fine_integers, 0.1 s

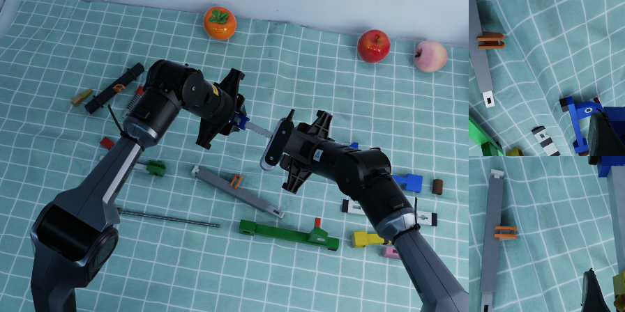R 396 -30 216, 49 45 -75, 87 -30 39, 33. L 436 68 211, 26 -37 -89, 87 -30 38, 24. Camera -5 3 1022, 41 6 -91, 15 -99 0
39587,-3004,21637,-22455,-18324,-10933,3319,43608,6821,21083,22185,14929,108,2377

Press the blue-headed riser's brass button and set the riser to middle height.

39761,-3198,21708,-22455,-18256,-10990,3390,43625,6843,21067,22186,14941,102,0
